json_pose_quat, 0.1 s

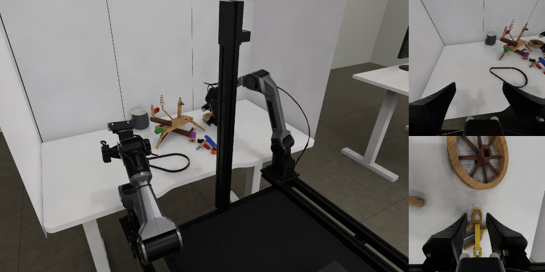R 390 -249 28, 22 -39 -90, 4 -91 40, 37. L 111 295 190, 84 -6 -54, -10 -99 -4, 100. Camera -711 420 705, 77 -40 -50, -46 -89 0
{"right": {"position": [0.390, -0.249, 0.028], "rotation": [0.203, 0.973, 0.042, 0.105], "gripper": 0.037}, "left": {"position": [0.111, 0.295, 0.190], "rotation": [0.005, 0.877, -0.054, 0.478], "gripper": 0.100}}

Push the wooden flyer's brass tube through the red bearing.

{"right": {"gripper": 0.034}}
